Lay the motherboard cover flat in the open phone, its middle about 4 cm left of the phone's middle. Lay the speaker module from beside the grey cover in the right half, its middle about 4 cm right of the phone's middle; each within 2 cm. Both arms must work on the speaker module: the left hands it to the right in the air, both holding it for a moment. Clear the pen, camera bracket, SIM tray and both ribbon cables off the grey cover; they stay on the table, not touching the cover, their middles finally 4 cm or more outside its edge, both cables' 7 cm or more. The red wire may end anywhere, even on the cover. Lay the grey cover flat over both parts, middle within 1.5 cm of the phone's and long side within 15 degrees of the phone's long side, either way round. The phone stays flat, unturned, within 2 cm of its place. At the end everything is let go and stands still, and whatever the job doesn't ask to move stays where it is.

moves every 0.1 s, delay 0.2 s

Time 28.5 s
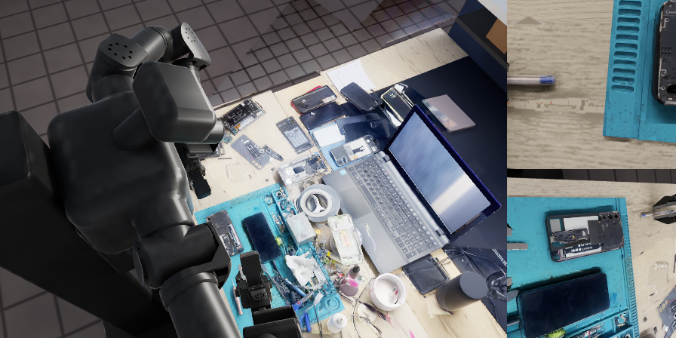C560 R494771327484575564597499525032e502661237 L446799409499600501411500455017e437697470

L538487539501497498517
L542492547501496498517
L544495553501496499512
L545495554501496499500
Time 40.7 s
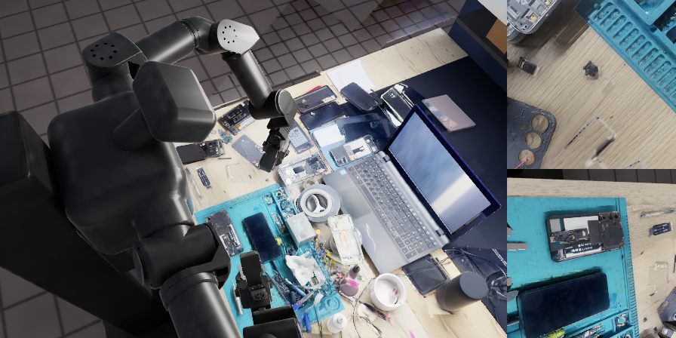C560 R494771327484575564597499525032e502661237 L515802435493600503408492538023e470679457

L499485501
L501483502
L501489501
L501495501
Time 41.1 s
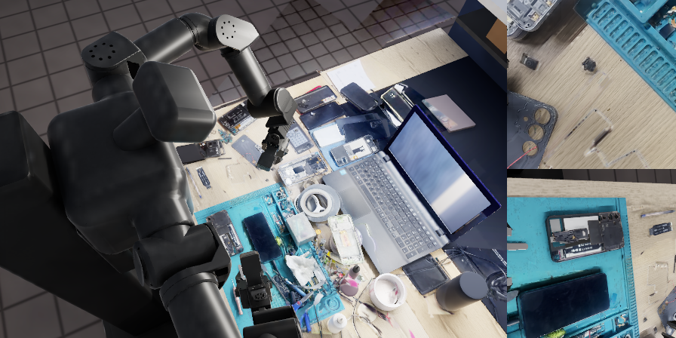C560 R494771327484575564597499525032e502661237 L514799435493600504408492539023e470677458

hold
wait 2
L489499495499496500490
L479499490499493499490
L463498481499487498490
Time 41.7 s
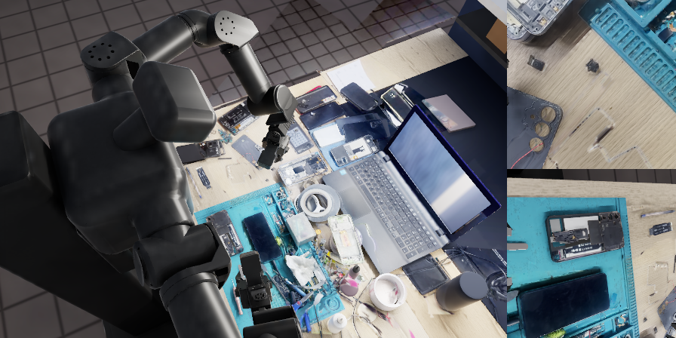C560 R494771327484575564597499525032e502661237 L513797435493600504407492536023e468675460

L452496474499482497490
L443495469498481497490
L442496469498480497490
L448499472498482497490
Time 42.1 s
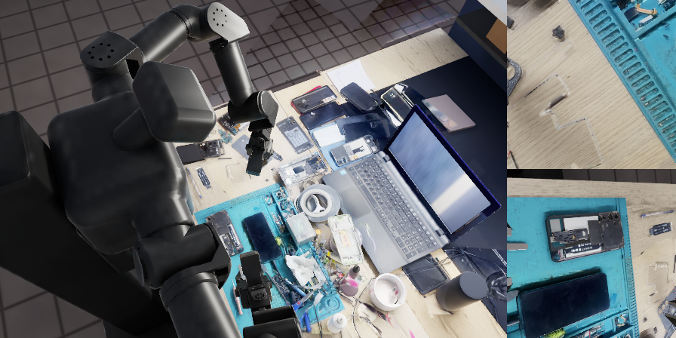C560 R494771327484575564597499525032e502661237 L496796427497600503401497513023e461676465

L455502475498484498490
L472512483498491499490
L485521489e491524497
L495520497
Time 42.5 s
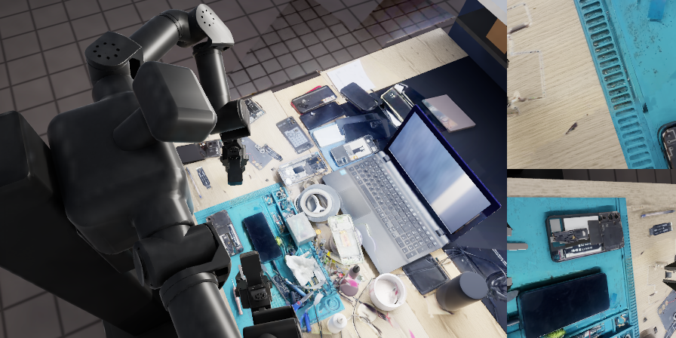C560 R494771327484575564597499525032e502661237 L480796420500600501400500493023e454683469

L497515498
L500506499500500500514
L501501500500500500511
L501500500500500500508
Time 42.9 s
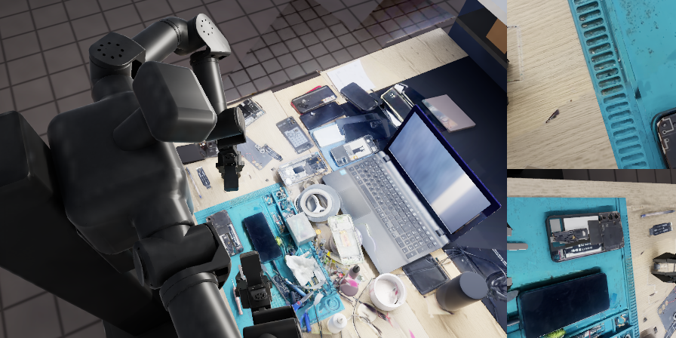C560 R494771327484575564597499525032e502661237 L478802418500600500400500491024e452689468

hold
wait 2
L501490500
L502480501
L513475507500495499500
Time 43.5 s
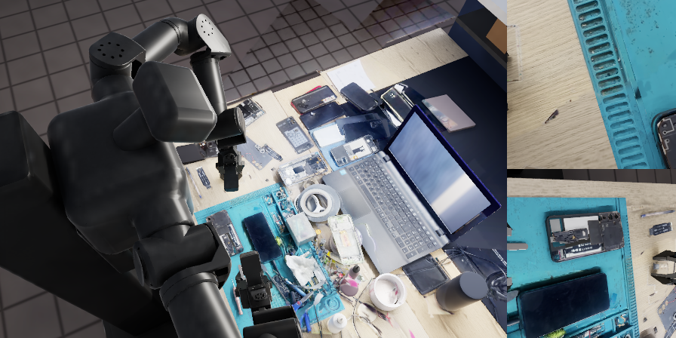C560 R494771327484575564597499525032e502661237 L478801418499600500400499491032e452688468

L523476513500489499500
L539484523500481499512
L549492531500475499512
L554496535501473499508
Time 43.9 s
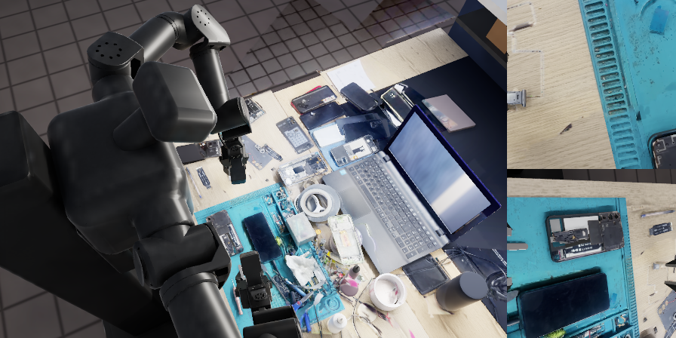C560 R494771327484575564597499525032e502661237 L485793422499600500403499477036e451685470

L551496533501473499500
L551496531500474499500
L550497531500475499500
L539498524500481500500
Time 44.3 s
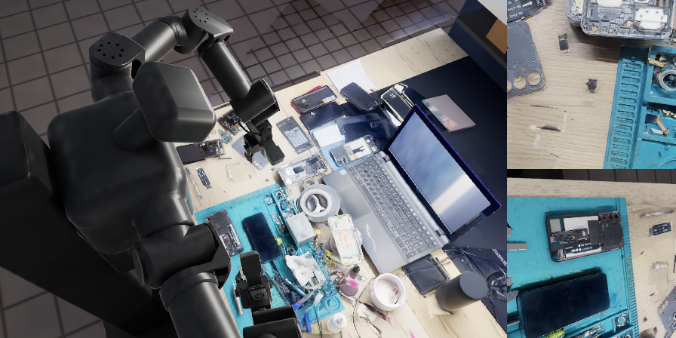C560 R494771327484575564597499525032e502661237 L506791436500600500418500443043e453686468

L528499516500486500500
L513500507500493500500
L504500502
hold
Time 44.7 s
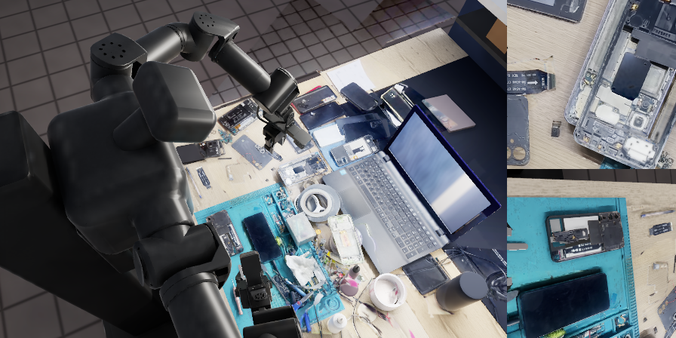C560 R494771327484575564597499525032e502661237 L517790443500600500431500428043e458688464

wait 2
L506508493500501500500
L512515486500502500500
L510526485
L506533489500502501500
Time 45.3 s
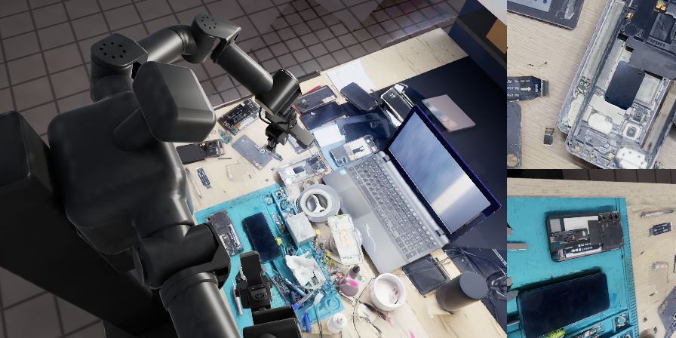C560 R494771327484575564597499525032e502661237 L520793441500600500431500428043e460690461

L500527495
L498518498
L499509501
L498505500
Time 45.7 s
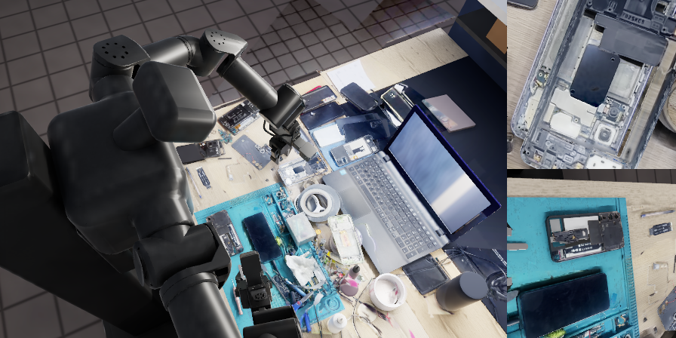C560 R494771327484575564597499525032e502661237 L522802439500600500430500429043e463695456

L499502500500500500477
L499501500500500500477
L499501501500500500483
L498501501500500500491
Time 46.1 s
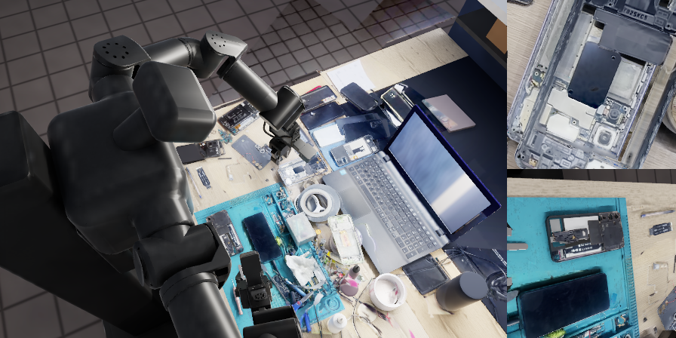C560 R494771327484575564597499525033e502661237 L522803438500600500430500429030e464696455

L498501501500500500491
L499501501501500500491
L499494501
L499488501
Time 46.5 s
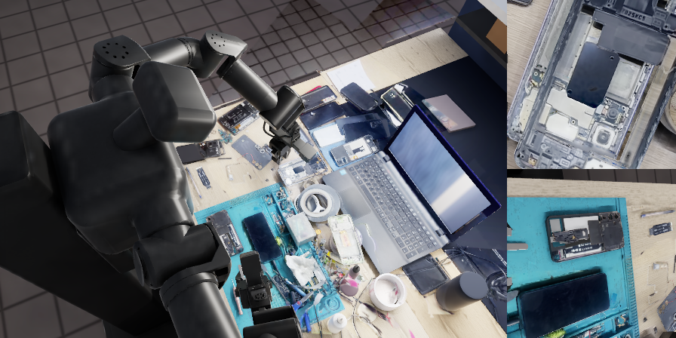C560 R494771327484575564597499525033e502661237 L522803438500600500430500429030e463695456

L501483500
L504481500
L504487500
L503494500
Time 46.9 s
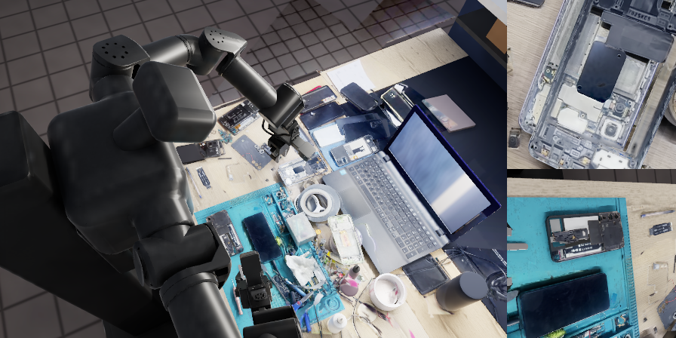C560 R494771327484575564597499525033e502661237 L521800439499600501430500429030e463694457

L502497499
L502498499
L502498499
L502498499
L502498499
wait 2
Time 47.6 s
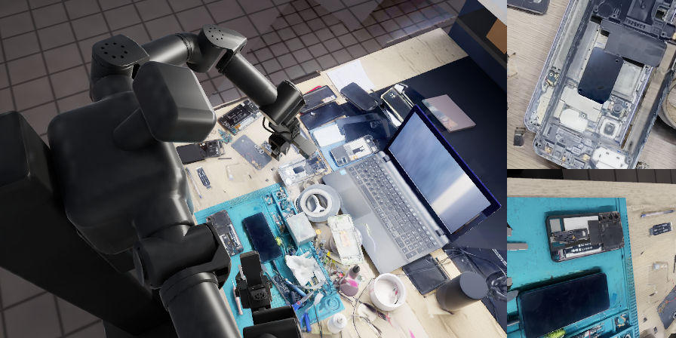C560 R494771327484575564597499525033e502661237 L521797439499600501430500429030e463693458

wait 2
L489499493499502500490
L478499487499504500490
L459499478500507500490
L446499470500509501490
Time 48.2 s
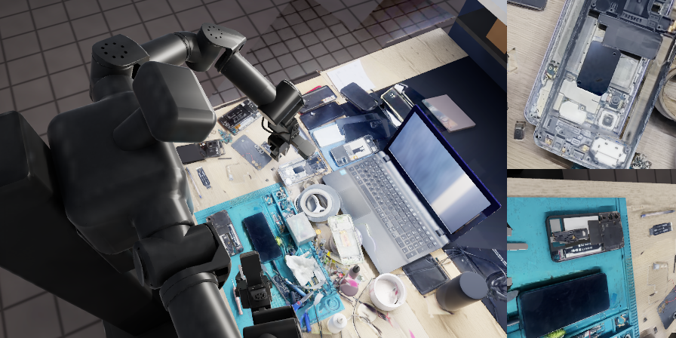C560 R494771327484575564597499525033e502661237 L519797437500600500428500430030e461693459

L439499464499511501490
L439499465499511501490
L438499465499510501490
L438498465499510501490
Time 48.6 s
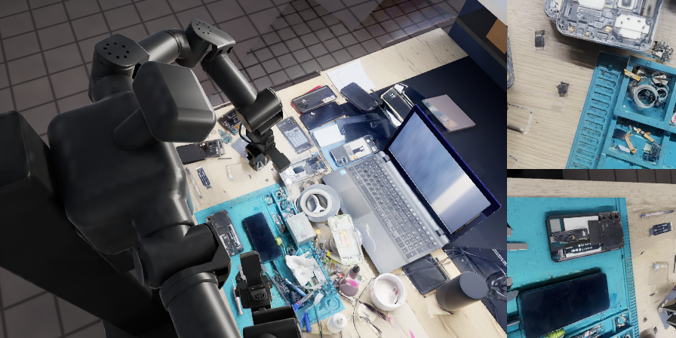C560 R494771327484575564597499525033e502661237 L497795424501600501419501442030e451696465

L443500467499510501490
L448501469499509501490e490511498
L465512479499506501490e499506497
L482522491500503501490
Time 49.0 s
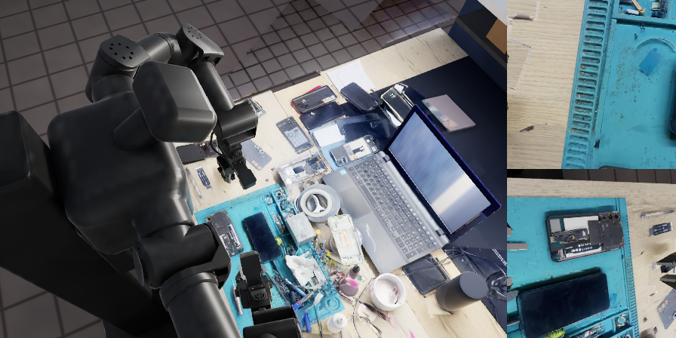C560 R494771327484575564597499525033e502661237 L477795412501600501413501452030e444700466

L494520499
L495516499
L498508500500500501514
L497502500500500501511e508493500
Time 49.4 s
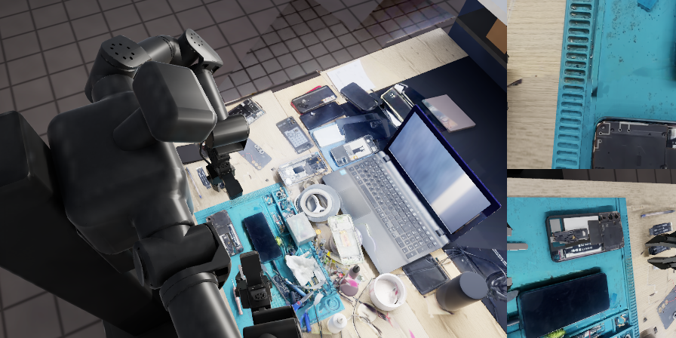C560 R494771327484575564597499525033e502661237 L471801408501600500411501455030e444702464

L499500500500500500508e508493501
L502500503
L502501502
hold
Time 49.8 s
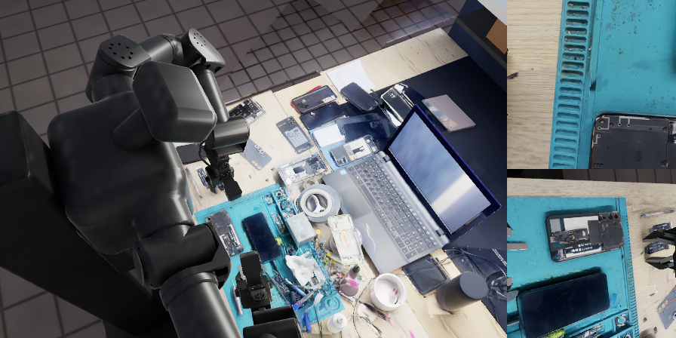C560 R494771327484575564597499525033e502661237 L470802408500600500411500455040e446701464

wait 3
L501489502
L501477503
L512474516500498499500
L521478528500496499500e501468516
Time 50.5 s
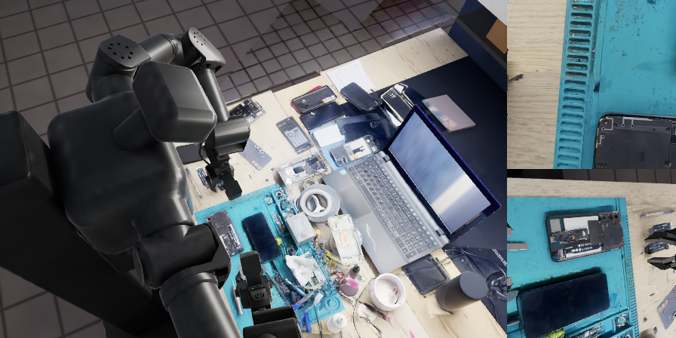C560 R494771327484575564597499525033e502661237 L470798409499600500411500455040e446698466

L530485546501494499491e500462518
L535491556501493499491
L538494562502492499494
L536494561501492500500
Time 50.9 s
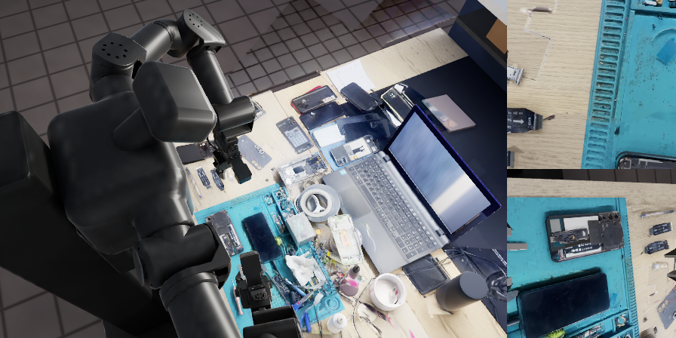C560 R494771327484575564597499525033e502661237 L480792423500600499414499449033e445688471

L536494560501492500500
L535495560502492499500
L527496546501493499500
L519497534501495500500
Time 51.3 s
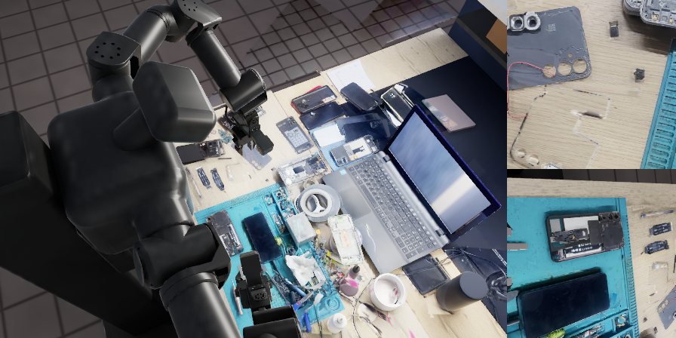C560 R494771327484575564597499525033e502661237 L494791446500600500419500441032e444680475

L509498517
L503499506
hold
hold
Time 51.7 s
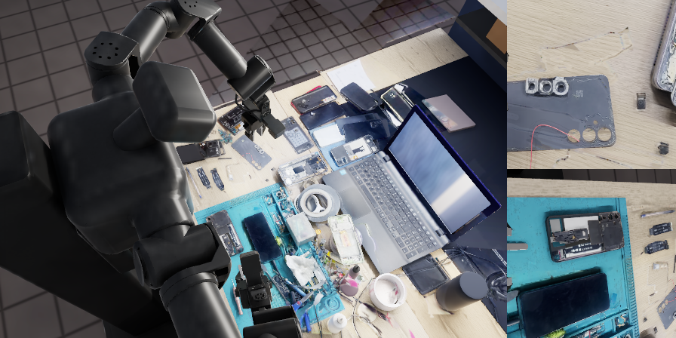C560 R494771327484575564597499525033e502661237 L499790455500600501422501437032e445678474

L505508491
L510515483499502500500
L510525482
L506532488
L501526494
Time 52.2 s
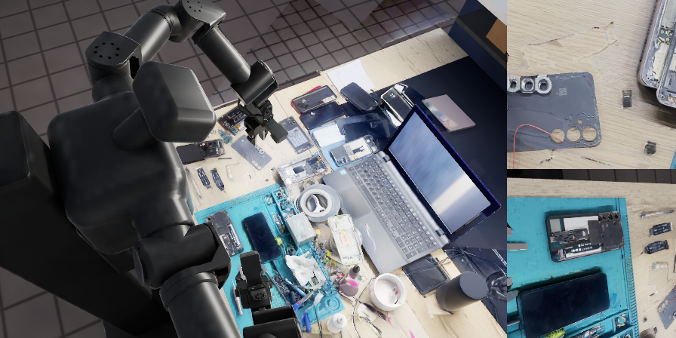C560 R494771327484575564597499525033e502661237 L502795450500600500421500439032e448681472

L499518497
L500509500
L500505500
L500502500501500500477
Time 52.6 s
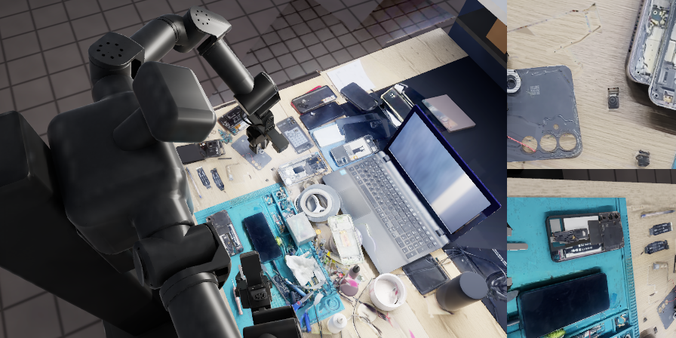C560 R494771327484575564597499525033e502661237 L503802449500600500421500439032e451686469

L500501500501500500477
L500501501500501500484
L499501501500501500488
L499501501500500500488
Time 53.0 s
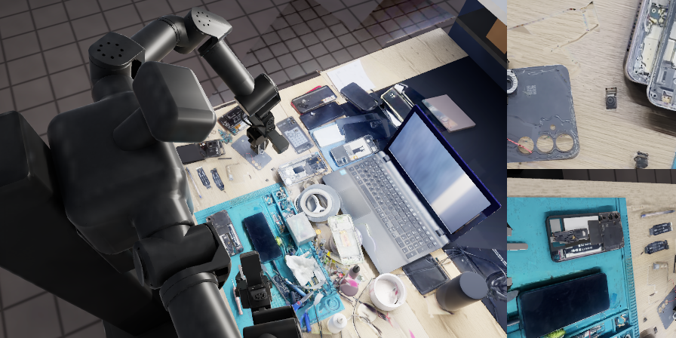C560 R494771327484575564597499525033e502661237 L503802448500600500421500439022e452686469

L499501501501500500488
L499495501
L499489501
L500484500
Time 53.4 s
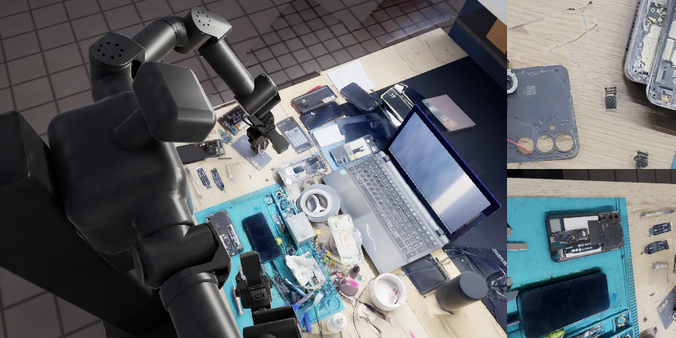C560 R494771327484575564597499525033e502661237 L503802448500600500421500439022e452686469

L501482500
L501488500
L502494500
L501498499
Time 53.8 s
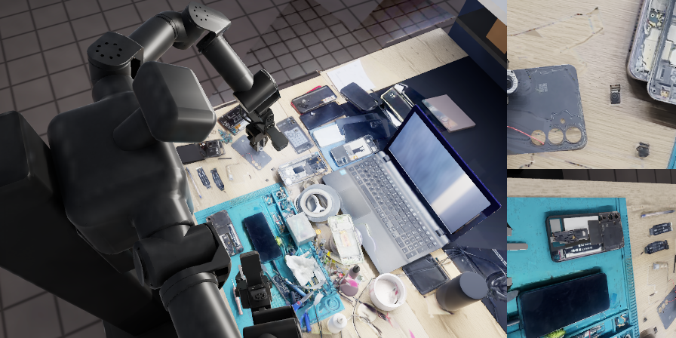C560 R494771327484575564597499525033e502661237 L502798449500600501420500439022e451683470

L501498499
L501499499
L500499499
L500499499
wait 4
L488499493500502500490
L477498486500504500490
L457498475499507500490
L444497468500509500490
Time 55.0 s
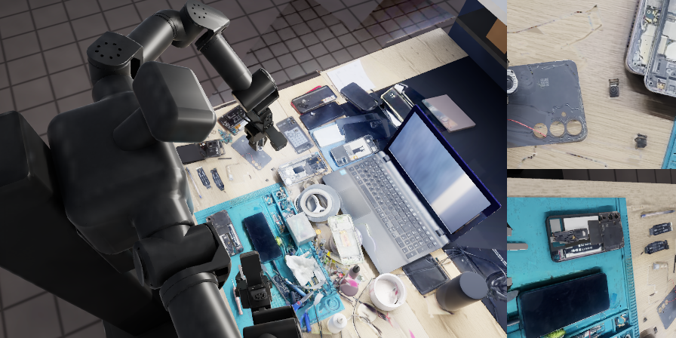C560 R494771327484575564597499525033e502661237 L500796447500600501419501441022e449683472

L439498466499510501490
L443499467499510501490
L461510479500506501490
L477521487499503502490
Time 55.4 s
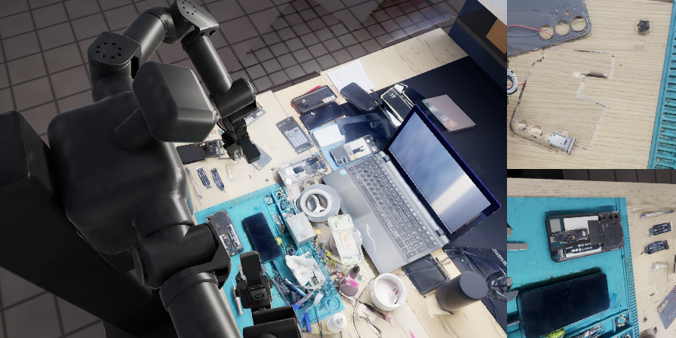C560 R494771327484575564597499525033e502661237 L478795434501600501412502452022e441683475

L491522495
L495518499e499513496
L499509500500500500514e497508498
L498502499500500500511
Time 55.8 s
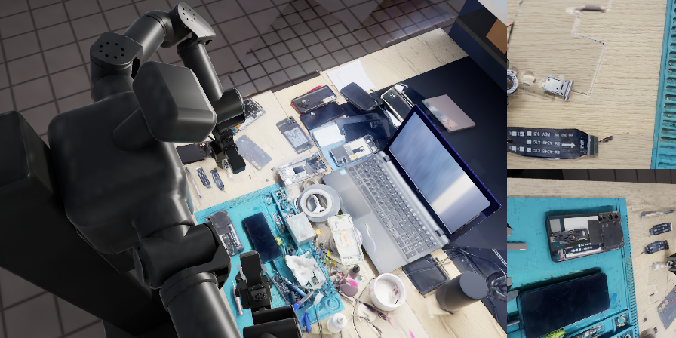C560 R494771327484575564597499525033e502661237 L473801431500600500411500455022e439687474

L499500500500500500508
hold
hold
hold
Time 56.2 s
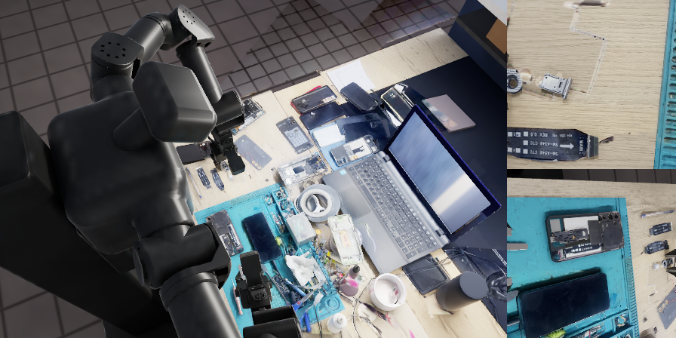C560 R494771327484575564597499525033e502661237 L472802430500600500411500455031e439688474

hold
L500489501
L501477503
L514478514500494499500
L525485526501489499500
L536497541501483499540
